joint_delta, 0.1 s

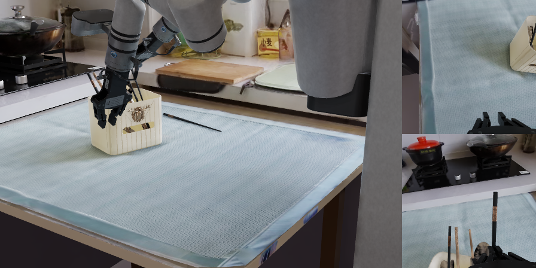R joints 92 113 -146 -51 -149 -66 278, 553 22 202, 77 -3 -64, -10 -99 -9, 5. L joints -13 -83 90 104 127 85 -189, 370 327 153, 37 -8 -92, -20 -98 1, 20. Camera -435 1183 511, 52 -79 -32, -84 -55 -1

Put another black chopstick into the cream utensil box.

R482530494502468497524495 L500500500500500500500501
